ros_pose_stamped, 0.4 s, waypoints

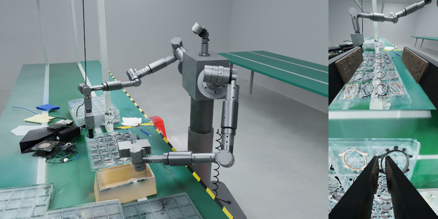R 693 -165 38, 0 0 -100, 15 -99 0, 10. L 466 193 173, 6 -100 0, -100 -6 0, 66. Base. Head -15 52. Camera 552 1595 837, -17 -92 -34, -98 18 0
right_pose: {position: {x: 0.6928, y: -0.1654, z: 0.0378}, orientation: {x: 0.997, y: 0.075, z: 0.001, w: 0.001}}
right_gripper: {position: 0.0095}
left_pose: {position: {x: 0.4662, y: 0.1927, z: 0.1725}, orientation: {x: 0.516, y: -0.485, z: 0.513, w: 0.485}}
left_gripper: {position: 0.0661}
base: {forward: 0.0000, left: 0.0000, turn_left: 0.000}
head: {pan: -0.261, tilt: 0.907}

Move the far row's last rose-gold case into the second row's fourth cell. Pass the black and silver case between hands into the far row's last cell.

right_pose: {position: {x: 0.6935, y: -0.1650, z: 0.0328}, orientation: {x: 0.997, y: 0.075, z: 0.002, w: 0.002}}
right_gripper: {position: 0.0000}
left_pose: {position: {x: 0.4663, y: 0.1925, z: 0.1725}, orientation: {x: 0.520, y: -0.486, z: 0.511, w: 0.483}}
left_gripper: {position: 0.0652}
head: {pan: -0.260, tilt: 0.903}
